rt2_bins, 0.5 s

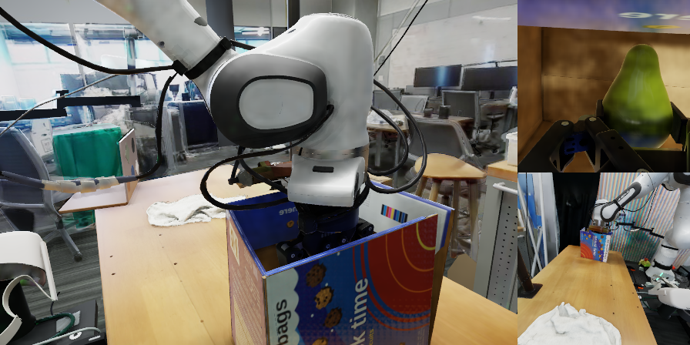R 542 -106 101, 0 0 -100, 100 4 0, 60. Camera 329 -391 393, 37 88 -30, 91 -41 -5

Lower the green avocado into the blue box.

0 127 128 128 129 128 128 178
